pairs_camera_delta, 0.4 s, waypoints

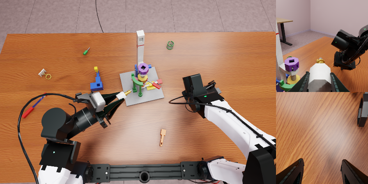R 259 21 758, 26 -8 96, 52 85 -6, 43. L -61 19 511, 83 -51 24, 56 75 -35, 23. Camera 795, 1 -37 -93

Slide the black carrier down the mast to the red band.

R: position x=+69 y=+8 z=+5 rotation rx=-5.6 ry=+20.2 rz=-0.4 | L: position x=+3 y=+3 z=-4 rotation rx=+1.5 ry=+0.2 rz=+1.5 grip=-23
